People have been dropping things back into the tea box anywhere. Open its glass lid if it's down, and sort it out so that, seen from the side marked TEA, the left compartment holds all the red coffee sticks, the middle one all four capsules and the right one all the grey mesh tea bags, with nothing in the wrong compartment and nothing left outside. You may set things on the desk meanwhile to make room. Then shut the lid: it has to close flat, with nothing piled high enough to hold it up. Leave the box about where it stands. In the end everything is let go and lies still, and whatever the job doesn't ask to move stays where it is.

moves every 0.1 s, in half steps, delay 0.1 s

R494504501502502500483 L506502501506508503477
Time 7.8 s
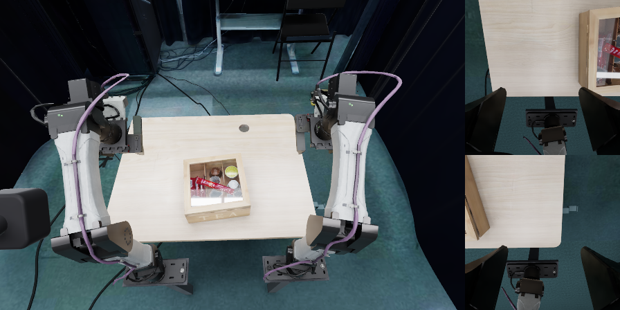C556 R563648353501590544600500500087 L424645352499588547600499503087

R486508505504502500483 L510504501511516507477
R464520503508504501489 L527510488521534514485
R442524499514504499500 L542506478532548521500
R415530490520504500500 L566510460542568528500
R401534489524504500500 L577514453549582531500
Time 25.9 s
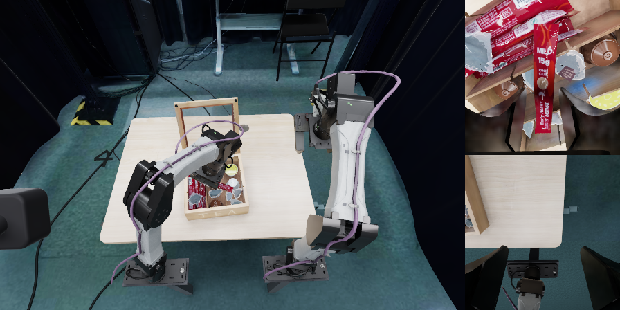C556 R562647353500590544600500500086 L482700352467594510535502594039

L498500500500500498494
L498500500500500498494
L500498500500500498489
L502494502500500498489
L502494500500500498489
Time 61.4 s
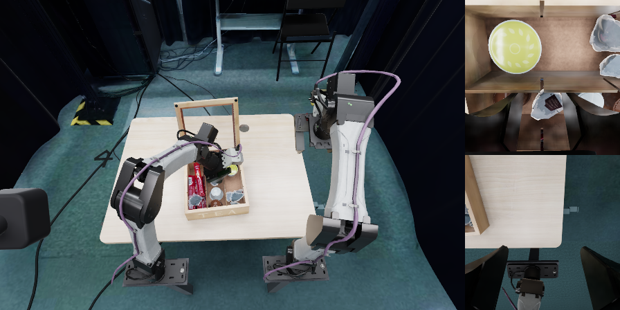C556 R562647353500590544600500500086 L490709365552585506511500401046

L483540484495498510500
L483540484493498509500
L481536486493498509500
L485520493497498508500
L490504497
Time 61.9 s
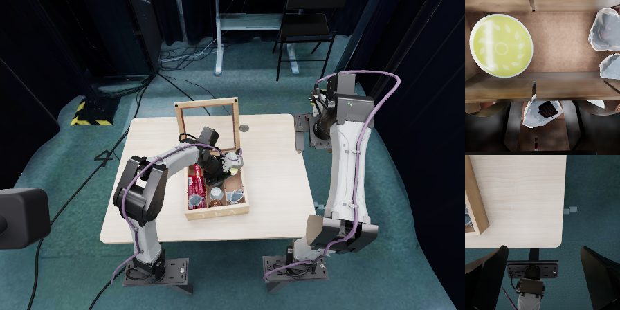C556 R562647353500590544600500500086 L489714362549587503511497401045

L496498500
L498494500
L500492500
L500492498
L502492498
L500492498
L502492498
L500494500
L502494498
L502492500
L502494498500500498495
L500494500500500500495
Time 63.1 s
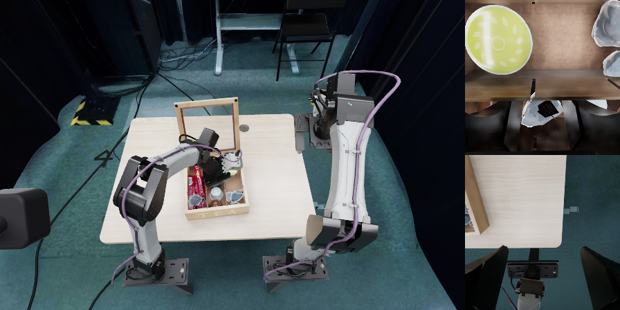C556 R562647353500590544600500500086 L488714362548588504512498401044

L500496500500500500495
L500498498500500500495
L500498500500500500495
L500498500500500500495
L500500498500500500495
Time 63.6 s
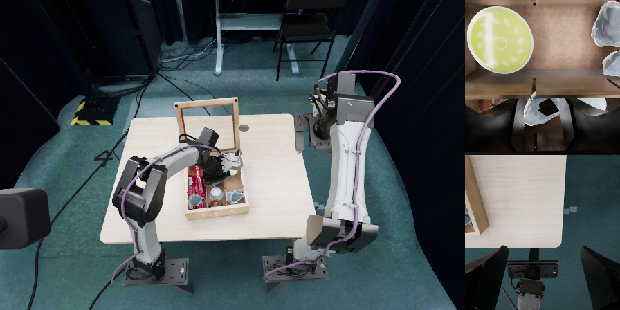C556 R562647353500590544600500500086 L488714362548588505512499401036

L500500498500500500495
L500500500500500500495
L495492490496500502508
L492486481490500503500
L488456473488500505500
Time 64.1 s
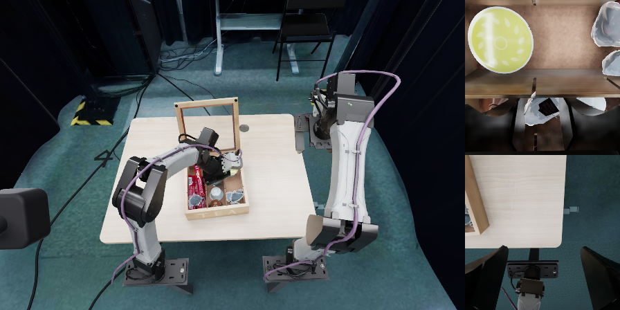C556 R562647353500590544600500500086 L488713362548588504512498401035

L489430471485500507500
L495402486492500503500
L498390496498500502500
L503410508502500498500
L509434517506500497500
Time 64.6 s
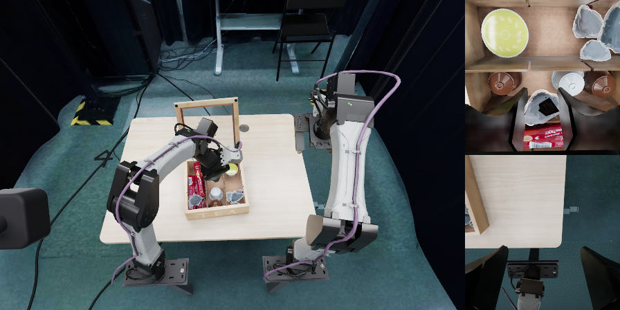C556 R562647353500590544600500500086 L488697361548588503512497401035

L507464513
L503482506
L502488502
L502490504
L504488504
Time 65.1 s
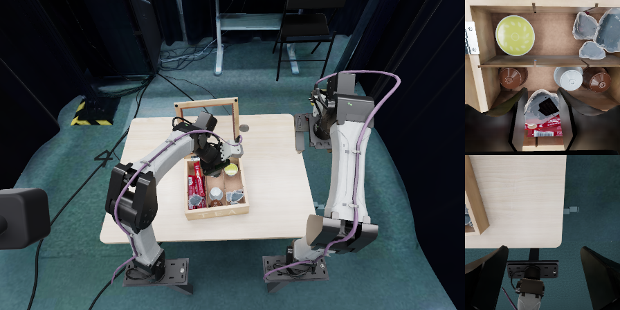C556 R562647353500590544600500500086 L488694362548588504512498401035

L503488506
L504490504
L504496504
hold
hold
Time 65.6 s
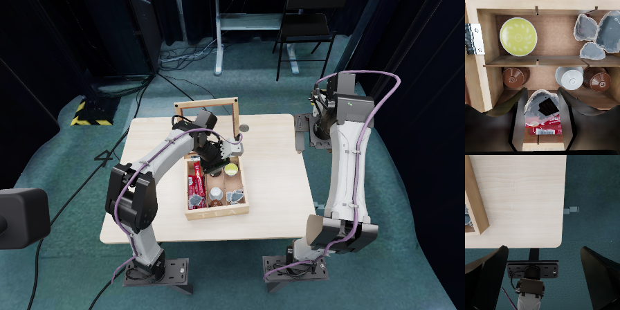C556 R562647353500590544600500500086 L489692363548587505512499401035

hold
L500504500
L500504500
L506504497498498502500
L513502493498496504500
L533498487497496508500
L552494481495494512500
L572494486499494510500
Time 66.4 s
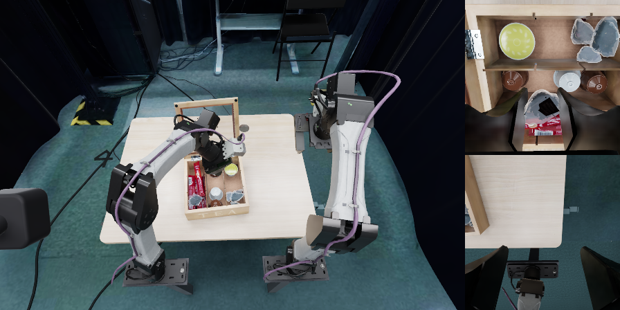C556 R562647353500590544600500500086 L494690361548588505510500401035

L579502493499494510500
L558526501499492508500
L541544508501492506500
L517570512502490504500
L509588517504492502500
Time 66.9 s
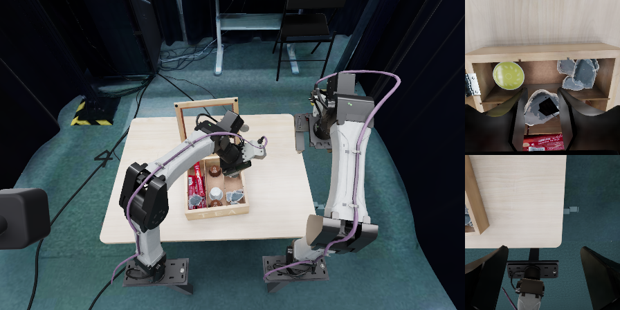C556 R562647353500590544600500500086 L506690359547588505509501400035

L501608514502492504500
L501614514502494504500
L501600514504494502500
L501586512504494502500
L501568510504494502500
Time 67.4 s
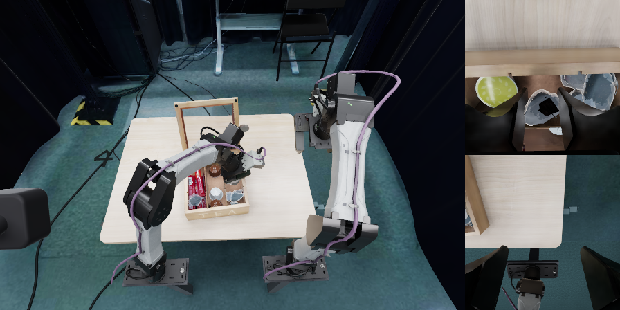C556 R562647353500590544600500500086 L505706358545589503510499400035

L499560508502494502500
L494550501500494504514
L490542497497494506508
L490536497497494506500
L492534497497494506500
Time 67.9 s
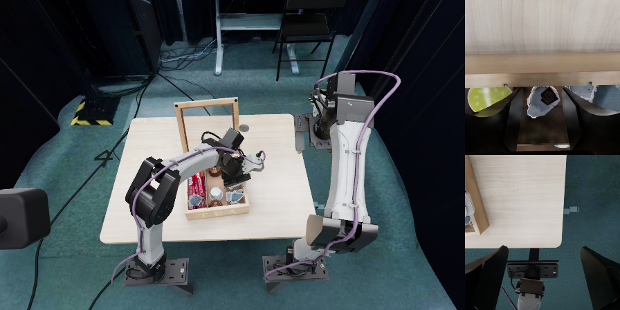C556 R562647353500590544600500500086 L505710359545589504510499400044

L492534497497496506500
L492534497497496506500
L492534497497496506500
L492532497497496506500
L492530499499496506500
L496518500
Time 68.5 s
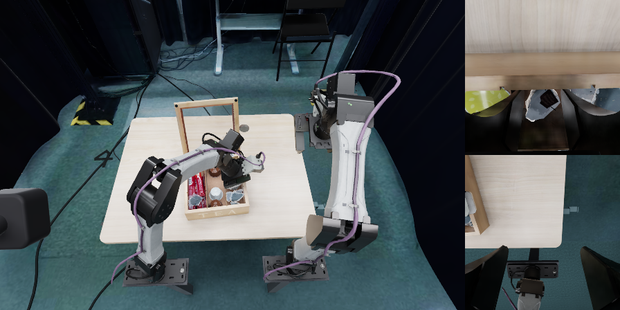C556 R562647353500590544600500500086 L504713358543590503511498401044

L500506502
hold
hold
hold
hold
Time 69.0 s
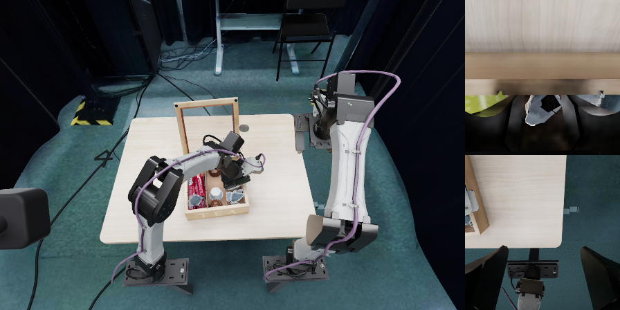C556 R562647353500590544600500500086 L504714358542591504512499401044

hold
L495492491496500502500
L487484483492500503500
L484458476489500507500
L480432472487500509500
L482404482489500507500
L484384495496500504500
L484394527507500507523
L479412550515500513523
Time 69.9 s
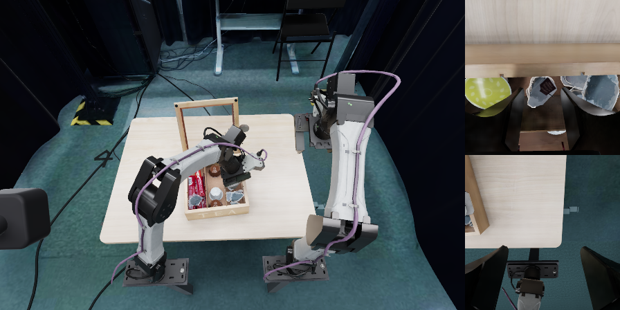C556 R562647353500590544600500500086 L504704358539592500512495401051

L483442579523500516515
L483472597526502518500
L481524577517502516500
L480550548507502511500
L482546524503504506500
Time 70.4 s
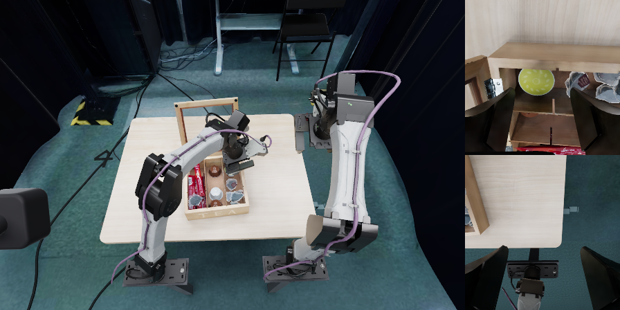C556 R562647353500590544600500500086 L504701371532594512513508401066

L487538515502504504500
L489524513
L491514513
L491508511
L491506511
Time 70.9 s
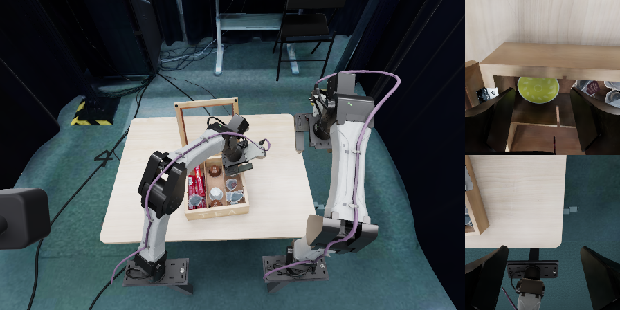C556 R562647353500590544600500500086 L503705372532594511513508401066

L489506511
L489504509
L491504509
L493504505
L498502502
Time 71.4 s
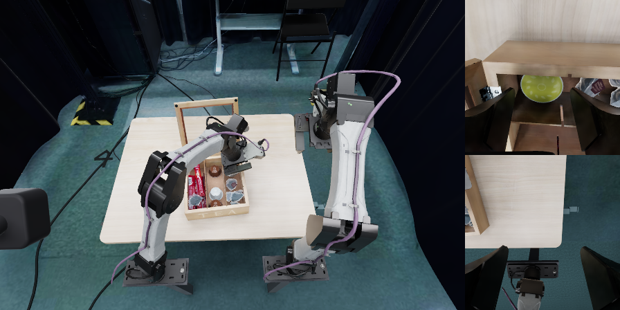C556 R562647353500590544600500500086 L502705373531594512512508401066

hold
hold
hold
L500504504502498498495
L499508506504498498495
L499518506
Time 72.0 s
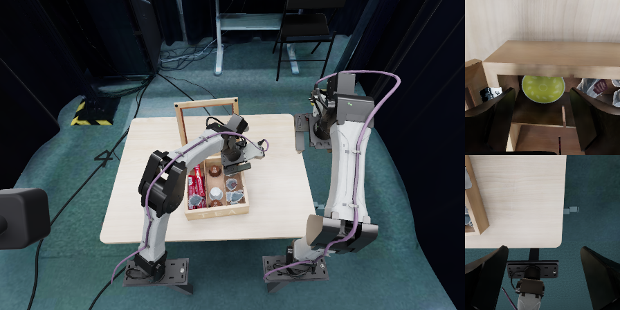C556 R562647353500590544600500500086 L502706373531594512511509401062

L500520504
L500520504
L498522500
L498516500
L500506502
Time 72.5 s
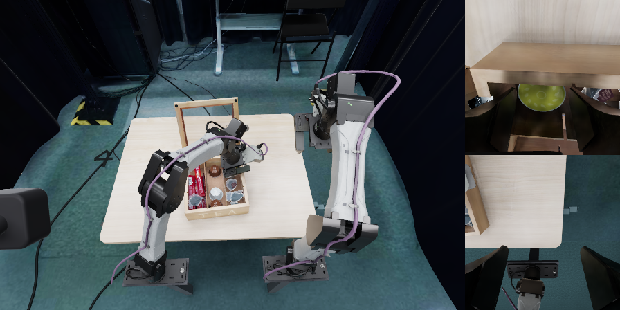C556 R562647353500590544600500500086 L501711372531594512511509401062

L501498506
L503496506
L503496506
L503496506
L503496506
L501496506
L501496506
L503496506
L501496506
L501496506
L504496504
L502496504500500500495
L502498504500500500495
L502498502500500500495
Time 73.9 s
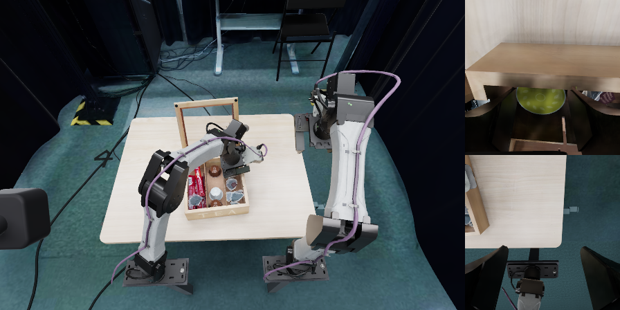C556 R562647353500590544600500500086 L501711373531594513512510401057

L500498500498500500495
L500498498498500502495
L500498496498500502495
L501498494498502502495
L501500494498502502495
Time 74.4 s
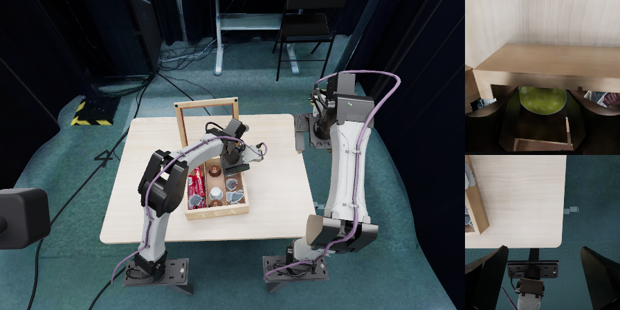C556 R562647353500590544600500500086 L502711374532594514512511401050

L499500492498502502495
L499502492496500502495
L499502492496500502495
L499502492498500502495
L493494483494502503508
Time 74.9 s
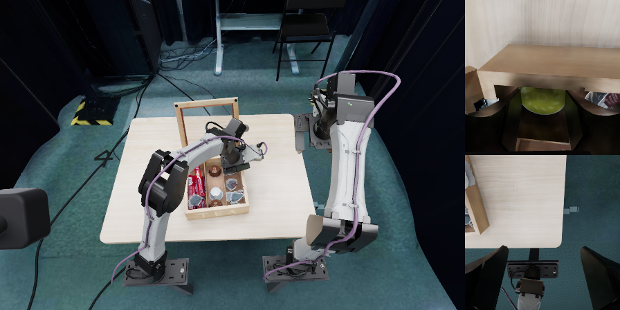C556 R562647353500590544600500500086 L502711374532594515512511401048

L486486477489500507500
L482458472487500509500
L483434470487500509500
L486416479491500505500
L488408481494500503500
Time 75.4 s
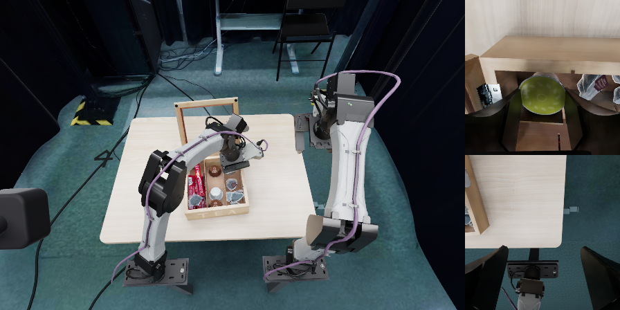C556 R562647353500590544600500500086 L501703373529595510512507401048

L496416496502500498500
L505428509509500495500
L504456504506500497500
L500472498
L496482496
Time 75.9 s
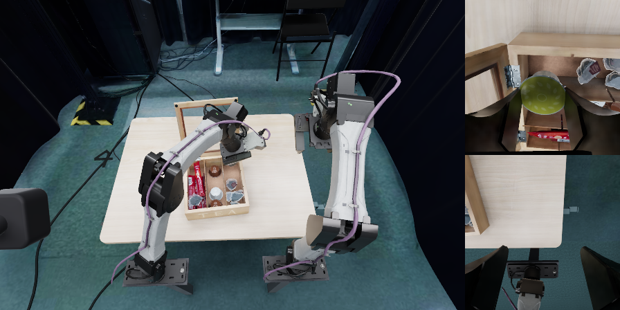C556 R562647353500590544600500500086 L502693375531594513512510401048

L497486494
L496484496
L498484498
L498484498
L500484498
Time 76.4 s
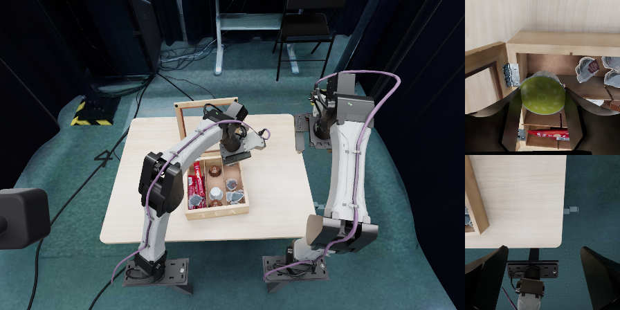C556 R562647353500590544600500500086 L501693374530595512512509401048

L500484500
L500484500
L500484500
L502486500
L502492500
hold
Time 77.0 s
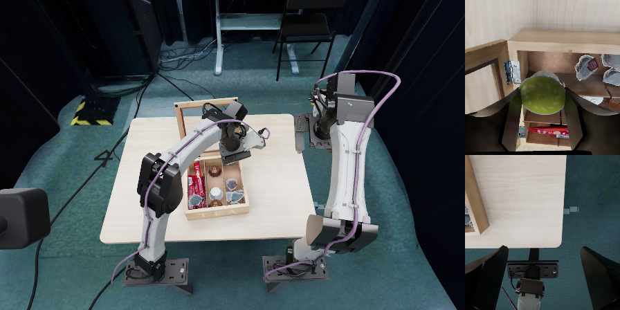C556 R562647353500590544600500500086 L501691374531594514512510401048

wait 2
L496500498502500498500
L490498497504502496500
L464496479
L441500463
L428506457
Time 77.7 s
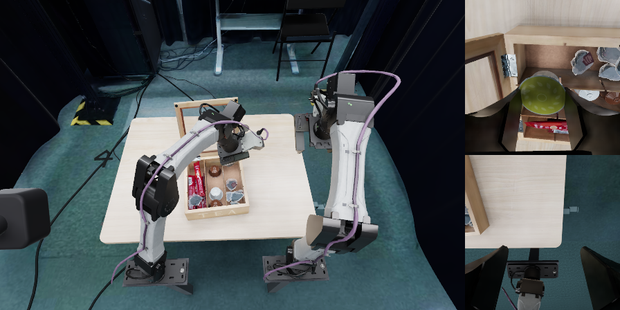C556 R562647353500590544600500500086 L497689369530594514512510401048

L425508465505502494500
L449534481507502495500
L476558496507504493500
L499586508505506492500
L507602513503506494500
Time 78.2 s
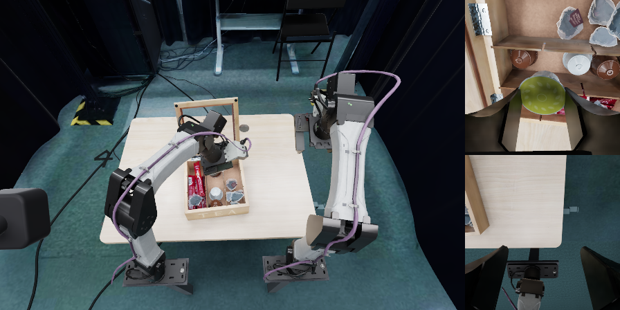C556 R562647353500590544600500500086 L486693362530594516513512402048

L509596515503504494500
L509590513501504494500
L507582509498504496500
L504580502494504497500
L500570498492504499514
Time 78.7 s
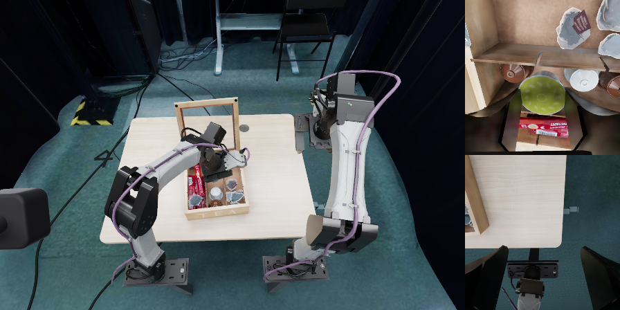C556 R562647353500590544600500500086 L486703363531593518513514402048

L497558492490504501509
L497550492490504499500
L497548492490504499500
L497548492490504499500
L499546492490504499500
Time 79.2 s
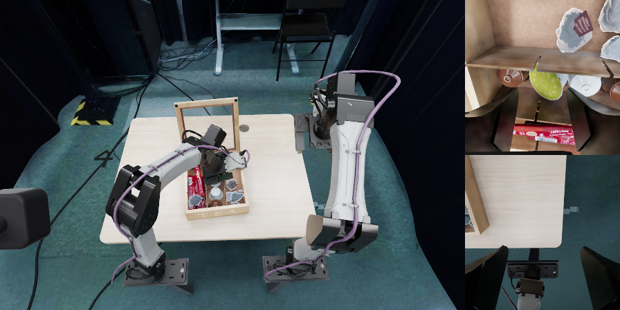C556 R562647353500590544600500500086 L486704363531594517513514402057

L499546492490502499500
L499540494492502501500
L500526496
L502508500
hold
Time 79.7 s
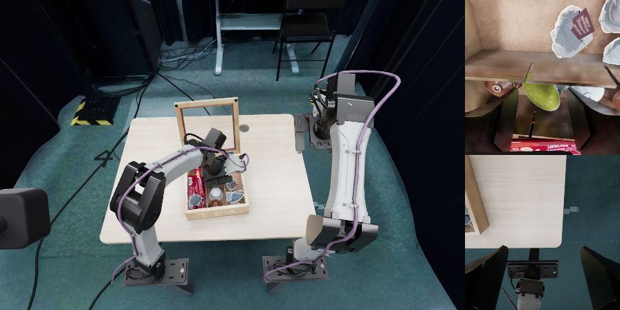C556 R562647353500590544600500500086 L485710362531594513512510401057

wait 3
L493494491496500502500
L489488483492500503500
L484464474487500507500
L483442468485500509500
L486410475489498507500
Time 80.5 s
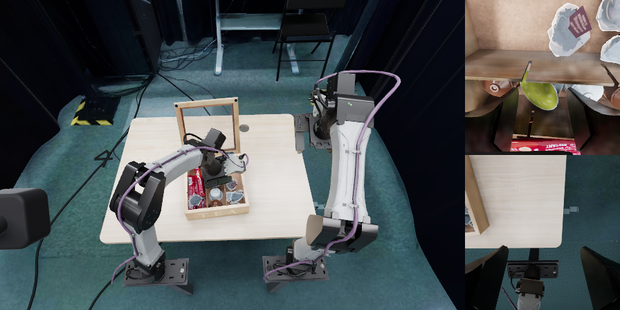C556 R562647353500590544600500500086 L484709360529595510512507401057

L489390483494498503500
L484394476496486504500
L475406466498474504500
L452430435491456507500
L435448416489442513500
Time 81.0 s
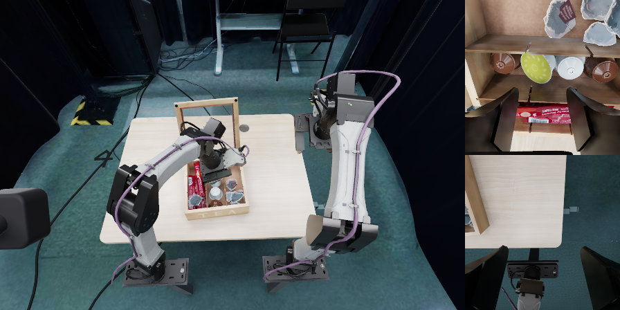C556 R562647353500590544600500500086 L483696358528595509518504402057

L424466403485432515500
L419478398482428516500
L433492420487438515500
L445502441493448511500
L461510462497466510500
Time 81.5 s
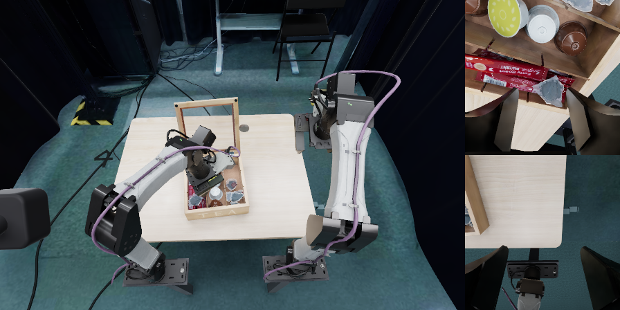C556 R562647353500590544600500500086 L473694343520598509549498413057

L472514477499478508500
L482502494503486506500
L488492503508488505500
L489486507510490503500
L490484505508490503500
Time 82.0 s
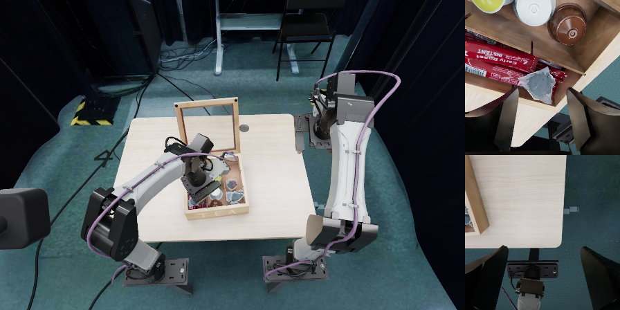C556 R562647353500590544600500500086 L471698339517598506554496416057

L488484503508492503500
L488484503508492503500
L490486503508494503500
L492490501504494502500
L496498500
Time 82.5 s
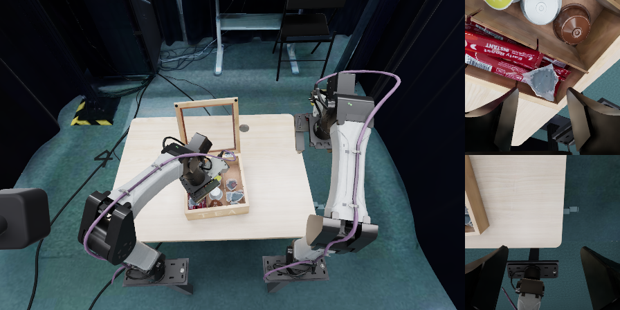C556 R562647353500590544600500500086 L470696340517598510556499417057

hold
hold
hold
hold
L498504500504494504492
L498508504507484511492
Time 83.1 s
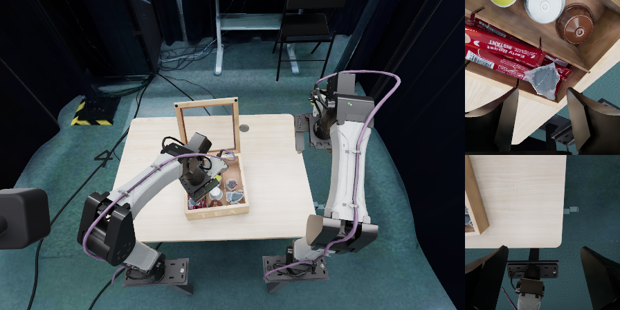C556 R562647353500590544600500500086 L469696340516598511558500419055

L498516502509478513495
L504520504513476515500
L508528503509484509500
L510534505508492505500
L506536505
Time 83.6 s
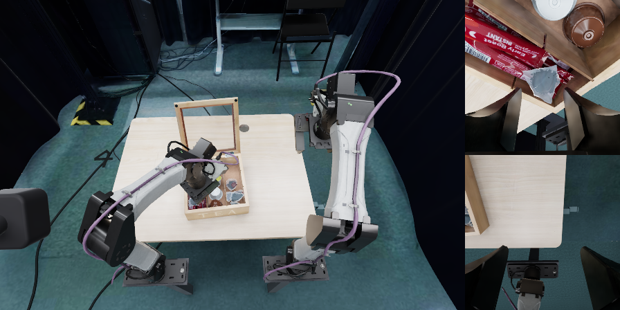C556 R562647353500590544600500500086 L468700339507599515567507426050

L506536503502500500500
L506526505
L506518503
L504512502
L504512500
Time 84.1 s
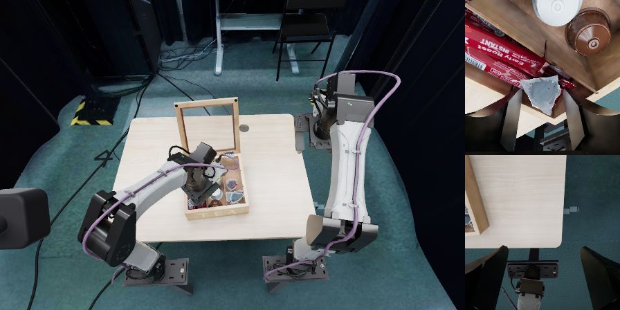C556 R562647353500590544600500500086 L468703339507598516567507426050

L504512500
L504512500
L504510500
L504508500
L502504500
